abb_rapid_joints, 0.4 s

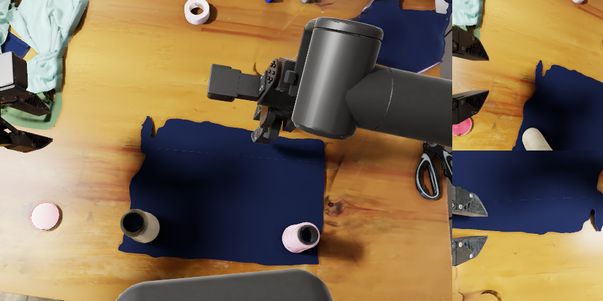R joints -79 -38 81 -118 -49 84 30, 404 -76 70, 3 16 -99, 99 -13 1, 30. L joints 15 102 14 -129 42 40 -54, 365 292 165, 8 -35 -94, -99 -16 -2, 46. Camera 149 0 845, 25 -2 -97, 0 -100 2
T_ROB_R: MoveAbsJ [-78.7,-37.6,81.1,-117.8,-49.2,83.8,29.6], vmax, fine, tool0;
T_ROB_R: g_MoveTo 30.1;
T_ROB_L: MoveAbsJ [14.8,101.6,13.6,-129.0,42.2,39.5,-53.8], vmax, fine, tool0;
T_ROB_L: g_MoveTo 46.3;

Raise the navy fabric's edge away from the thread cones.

T_ROB_R: MoveAbsJ [-84.1,-34.8,87.2,-114.2,-53.9,80.2,27.8], vmax, fine, tool0;
T_ROB_R: g_MoveTo 30.2;
T_ROB_L: MoveAbsJ [17.2,104.7,15.4,-128.8,43.3,38.6,-54.0], vmax, fine, tool0;
T_ROB_L: g_MoveTo 45.6;
